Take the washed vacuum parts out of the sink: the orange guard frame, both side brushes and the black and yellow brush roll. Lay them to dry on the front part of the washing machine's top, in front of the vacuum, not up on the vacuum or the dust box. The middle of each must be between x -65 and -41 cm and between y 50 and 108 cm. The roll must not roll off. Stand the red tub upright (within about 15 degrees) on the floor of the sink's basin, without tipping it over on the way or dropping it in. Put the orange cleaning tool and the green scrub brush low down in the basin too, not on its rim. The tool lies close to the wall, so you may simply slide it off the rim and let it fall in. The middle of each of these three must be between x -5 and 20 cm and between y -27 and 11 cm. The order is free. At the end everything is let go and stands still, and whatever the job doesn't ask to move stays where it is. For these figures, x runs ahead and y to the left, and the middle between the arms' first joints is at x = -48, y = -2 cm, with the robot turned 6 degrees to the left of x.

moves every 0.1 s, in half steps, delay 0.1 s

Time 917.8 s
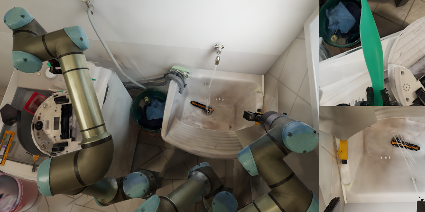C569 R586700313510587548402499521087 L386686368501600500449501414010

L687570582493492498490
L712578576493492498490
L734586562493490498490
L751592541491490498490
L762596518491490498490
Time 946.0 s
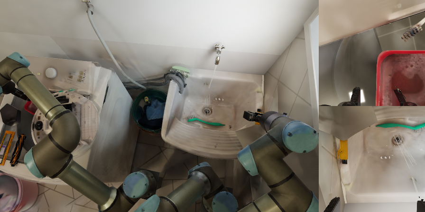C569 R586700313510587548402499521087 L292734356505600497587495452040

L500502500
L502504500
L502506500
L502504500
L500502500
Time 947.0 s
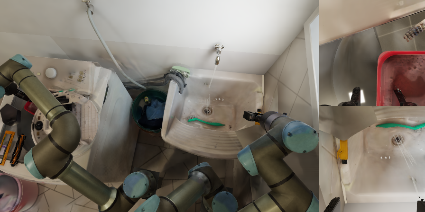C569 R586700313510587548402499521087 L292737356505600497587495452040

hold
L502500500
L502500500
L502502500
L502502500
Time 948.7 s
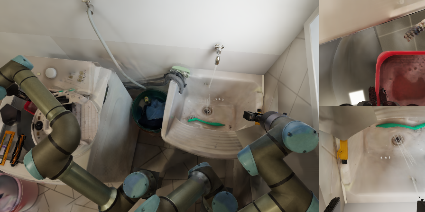C569 R586700313510587548402499521087 L292738356504600497587495452004

L500504500500500500495
L500502500500500500495
hold
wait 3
L500474500
L500448500
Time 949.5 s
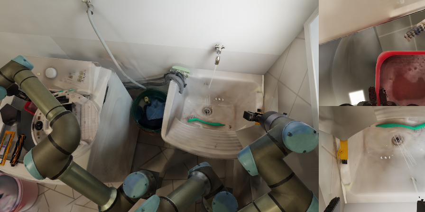C569 R586700313510587548402499521087 L292738356504600497587495452004

L506406499500506500495
L515390494500512500495
L534390486502528501495
L546406478502538501495
L559428471500546502495
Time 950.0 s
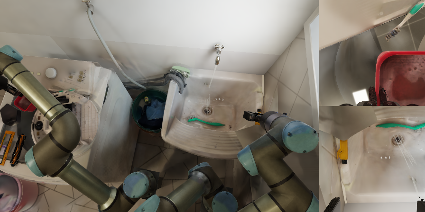C569 R586700313510587548402499521087 L296717354504600498582496443004

L559436471501546504495
L561448471501546504495
L559448471503546503495
L559448471503546503495
L561448471503546503495
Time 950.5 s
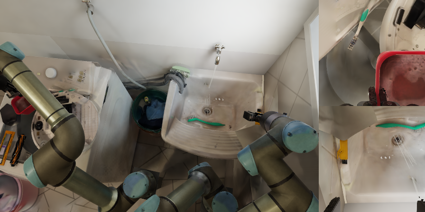C569 R586700313510587548402499521087 L309704348501600498557498418004

L561448471501546506495
L561448471501546504495
L553454475501540504495
L546460478502536501495
L528478487502520501495
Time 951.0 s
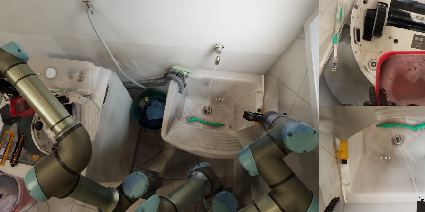C569 R586700313510587548402499521087 L322693342498600500526500403004

L511490493500510502495
hold
hold
hold
hold
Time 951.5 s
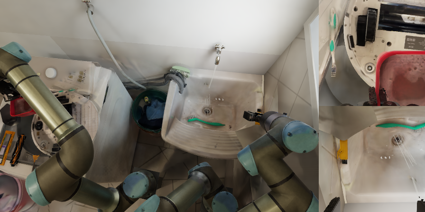C569 R586700313510587548402499521087 L325692341497600500519501402004

L506500507
L525504527500508500495
L554510559500518500495
L586518590500528502495
L618526613500536502495
L651532628501544504495
L683538634501550504495
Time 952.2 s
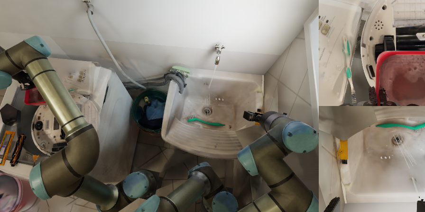C569 R586700313510587548402499521087 L342695358496600501501501400004

L714542635501556504495
L743548626499562504495
L768552609499566504495
L789558586501568506495
L802562558503570505495
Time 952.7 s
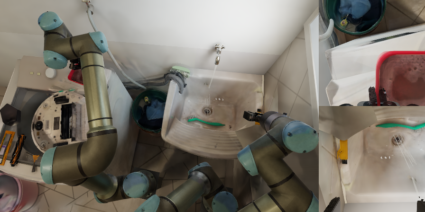C569 R586700313510587548402499521087 L394706386494600503456500410004

L696540526503546503495
L695540508500548502495
L715546488501552504495
L698544486500548502495
L685542467503544503495
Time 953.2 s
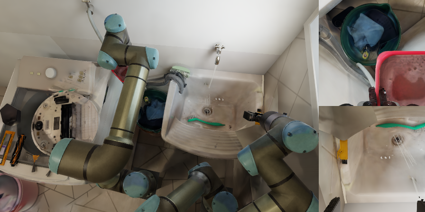C569 R586700313510587548402499521087 L453719389494599508419499441004

L697548448502550501495
L765566412505568503495
L732564398505566503495
L705560386505560503495
L676556385503556503495
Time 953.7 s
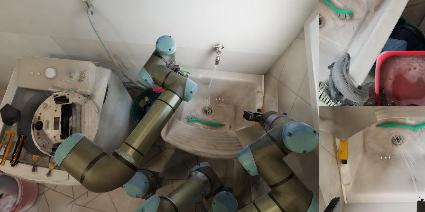C569 R586700313510587548402499521087 L495730374496599512403499476004

L647550386502548501495
L617542397502542501495
L590534412502534501495
L562526435502526501495
L538516460502516500495
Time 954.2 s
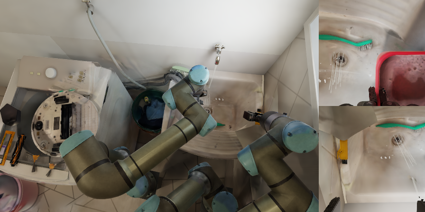C569 R586700313510587548402499521087 L524740351499599515401498510004

L514506482500506500495
L503500497
hold
hold
hold
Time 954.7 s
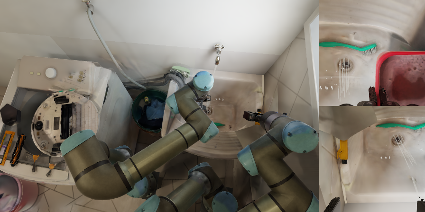C569 R586700313510587548402499521087 L528741347500599515401497515004

hold
L510508506
L531534519
L563570540499500504495
L592614558498500507495
L612652569498500509495
L616690570498500509495
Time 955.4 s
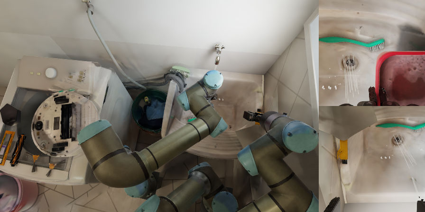C569 R586700313510587548402499521087 L540755355497599514401495515004

L613720567496500509495
L601740558496500509495
L583744544496500509495
L563738530498502509495
L542712519498502509495
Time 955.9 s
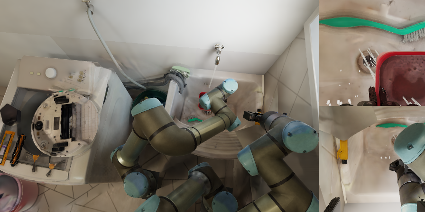C569 R586700313510587548402499521087 L562806368490599512402489515004

L523668509498500507495
L511608503
L504548501
L502512500
hold
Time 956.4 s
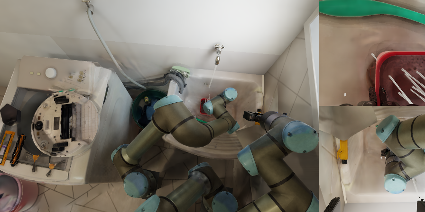C569 R586700313510587548402499521087 L566834370487599510402485515004

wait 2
L500502498
L500504498
L500506500
L500508500
L500508500
L502506500
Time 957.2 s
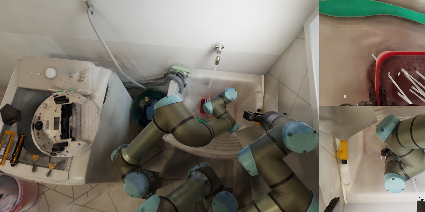C569 R586700313510587548402499521087 L566835370487599510402485515004

L500506500
L500506500
L500506500
L500506500
L500506500
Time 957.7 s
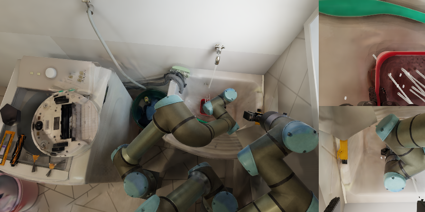C569 R586700313510587548402499521087 L567836370487599510402485515004

L500506500
L500506502
L500506502
L500506502
L500506500
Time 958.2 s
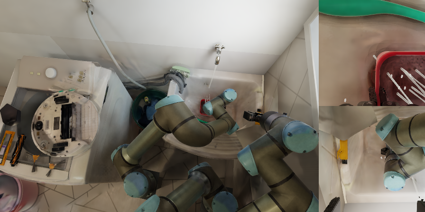C569 R586700313510587548402499521087 L567837370487599510402485515004

L500506500
L500506500
L500508500
L500506500
L500500500
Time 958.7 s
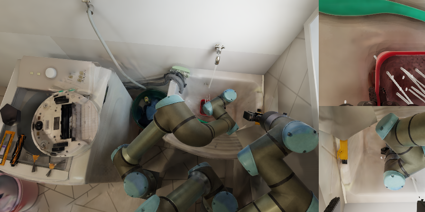C569 R586700313510587548402499521087 L567838370487599510402485515004

L500500500
hold
L500498500
hold
L500498500500500500540
L500496502500500500540
L500496502500500500540
L500494502500500500540
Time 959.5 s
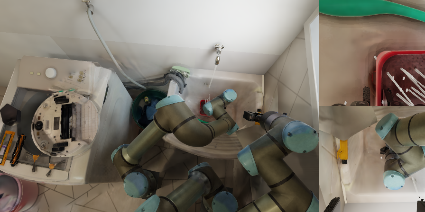C569 R586700313510587548402499521087 L567838369487599510402485515024

L503472497500500500540
L507448494500500500540
L510410489500500498532
L509390487500500498520
L489376482497500495507
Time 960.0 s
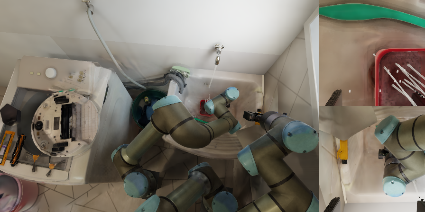C569 R586700313510587548402499521087 L568824368487599510402486515087

L470378477496500493500
L449382476493500489500
L442386475493500489500
L437388476493502487500
L438386474493502487500
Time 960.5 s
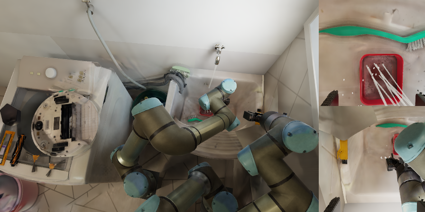C569 R586700313510587548402499521087 L559797363495600506401494516087

L436388474493502487500
L438388474493500489500
L435388477493500489500
L435388477494500491500
L429390478494500493500
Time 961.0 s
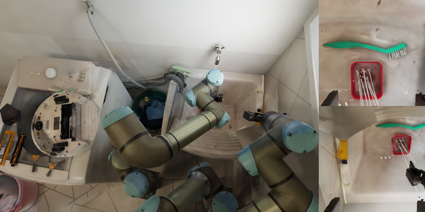C569 R586700313510587548402499521087 L545771358504600501401504517087

L427394481497500495500
L422394484
L421396487
L419398487498500500500
L417398489499500502500
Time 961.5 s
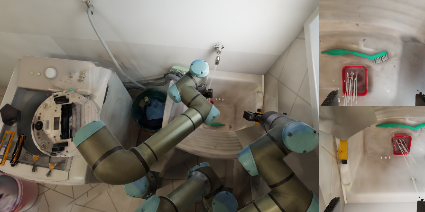C569 R586700313510587548402499521087 L529750354506600499402506516087

L416398492
L416398492501500504500
L414400494501500504500
L414400492501500506500
L414400492
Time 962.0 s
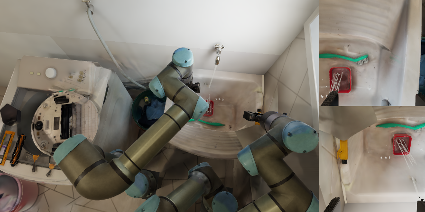C569 R586700313510587548402499521087 L508725352503600499401503516087

L416398492501500506500
L424410494
L433422496
L460458497
L483482498
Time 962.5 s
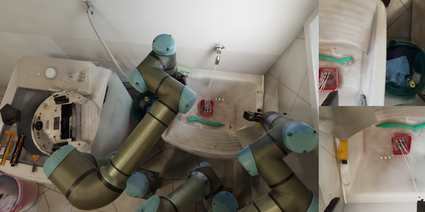C569 R586700313510587548402499521087 L493707351500600500401500516087

hold
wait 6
R508516506496500499500
R528562522483498496500
R546620544467496492500
R547666565455496486500
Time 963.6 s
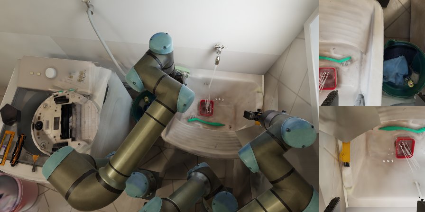C569 R591710316511591540402504519087 L492706350500600500401500516087

R532678572456496480500
R514662567461496477500
R503610545475496481500
R497552521489498490500
R499514506
